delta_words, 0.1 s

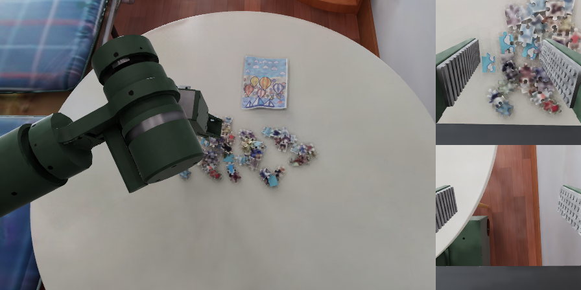R 387 473 -4, 3 95 32, 99 2 -14, 85. L -83 562 287, 3 96 28, 99 0 -13, 57. Camera 604, -5 91 42, 100 6 0

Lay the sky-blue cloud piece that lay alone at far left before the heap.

L left 5 down 1 near 2 tipnear 2 cw 1 close 23
